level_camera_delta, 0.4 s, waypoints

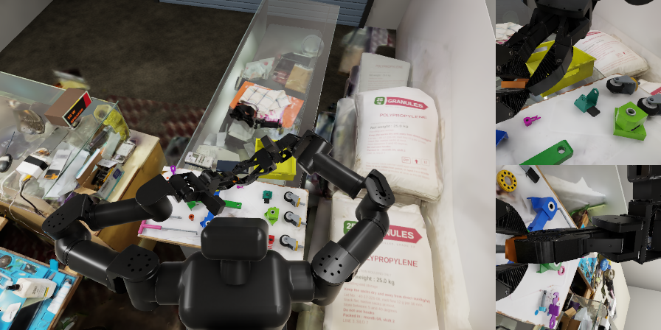R -18 963 567, -83 44 -34, -40 -5 92, 33. L -30 959 559, 64 60 48, -40 79 -46, 12. Camera 1091, 2 84 55, 100 -3 0

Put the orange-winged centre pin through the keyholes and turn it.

R500500500500500500467 L500502500500500500488
